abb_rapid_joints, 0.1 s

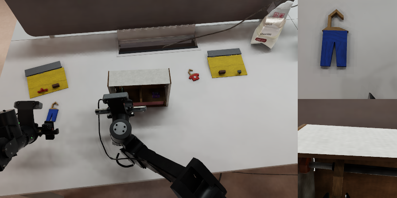R joints 44 155 113 48 44 -5, 567 79 107, 100 -1 4, -1 -100 1, 13. L joints 11 106 68 -11 8 12, 475 356 64, 64 -5 -77, -9 -100 -1, 60. Camera 155 7 756, 50 -3 -87, -8 -100 0
T_ROB_R: MoveAbsJ [43.9,155.1,112.6,48.3,44.4,-4.6], vmax, fine, tool0;
T_ROB_R: g_MoveTo 13.3;
T_ROB_L: MoveAbsJ [11.2,106.2,68.3,-11.3,8.2,12.3], vmax, fine, tool0;
T_ROB_L: g_MoveTo 59.7;

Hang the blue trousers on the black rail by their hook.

T_ROB_R: MoveAbsJ [43.9,154.7,112.3,48.4,44.5,-4.0], vmax, fine, tool0;
T_ROB_R: g_MoveTo 12.6;
T_ROB_L: g_MoveTo 58.8;
